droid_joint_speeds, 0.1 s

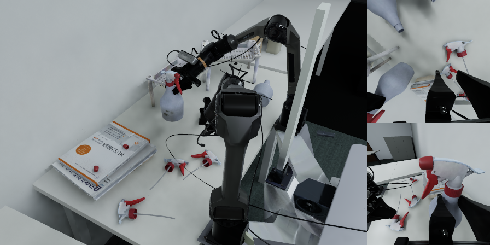R joints 13 106 -66 -93 -55 62, 384 -28 213, 27 90 -35, 96 -29 -1, 35. L joints -62 93 -63 23 53 56, 213 31 140, 41 -6 -91, -67 66 -34, 39. Camera -174 795 834, 41 -67 -62, -85 -52 0

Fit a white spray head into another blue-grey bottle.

[-0.10, -0.35, -0.13, -0.18, 0.53, 0.66, 0.80, 0.07, 0.46, -0.18, -0.45, 0.36, -0.65, 0.60]
